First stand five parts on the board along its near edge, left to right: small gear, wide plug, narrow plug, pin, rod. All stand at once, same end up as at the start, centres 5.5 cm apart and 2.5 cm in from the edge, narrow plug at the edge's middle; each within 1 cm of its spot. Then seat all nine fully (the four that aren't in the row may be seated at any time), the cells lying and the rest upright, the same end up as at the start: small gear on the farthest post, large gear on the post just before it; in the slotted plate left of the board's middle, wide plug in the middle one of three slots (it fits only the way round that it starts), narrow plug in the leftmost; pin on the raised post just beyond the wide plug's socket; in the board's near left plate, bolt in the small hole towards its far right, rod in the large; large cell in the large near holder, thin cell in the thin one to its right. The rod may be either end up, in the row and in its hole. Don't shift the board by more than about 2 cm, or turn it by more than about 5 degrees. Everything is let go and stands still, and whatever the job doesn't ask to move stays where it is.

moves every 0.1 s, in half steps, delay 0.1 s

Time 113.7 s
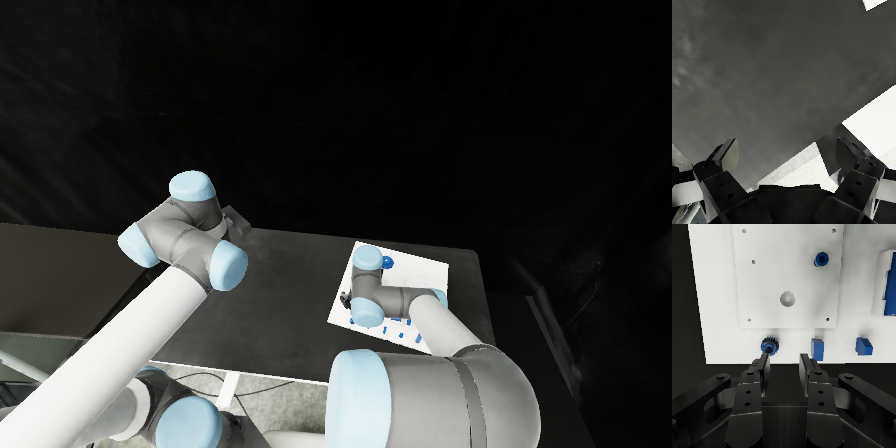C545 R525718366501600499595499470028 L429662367500600502571502430085

R634464462
R636476460
R638492458
R638498458
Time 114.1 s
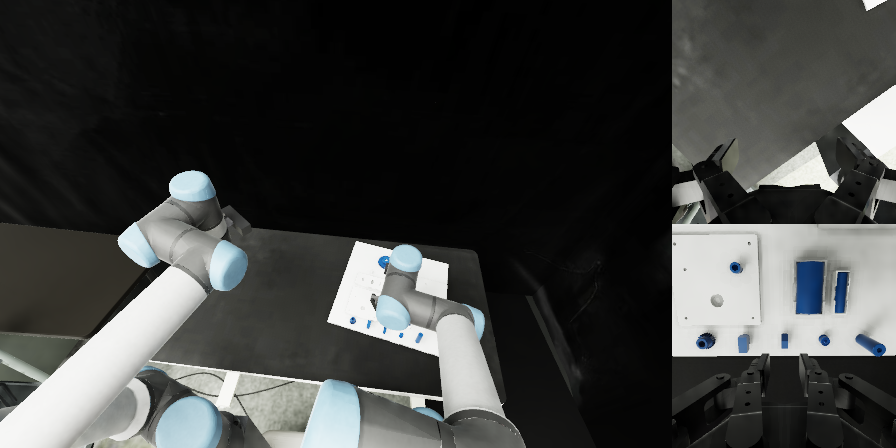C545 R548711360501600500595499470028 L429662367500600502571502430085

R620516463
R601526467
R560536481
R533536489
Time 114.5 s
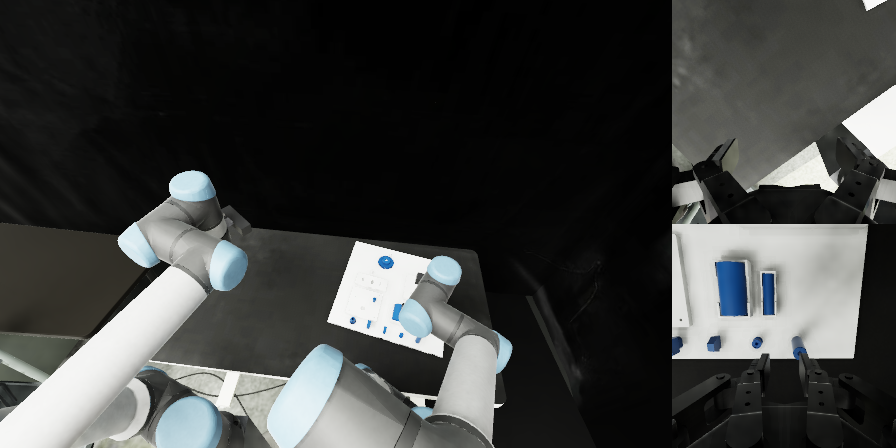C545 R569714354501600500595499470028 L429662367500600502571502430085

R506524497
R504510498
hold
hold
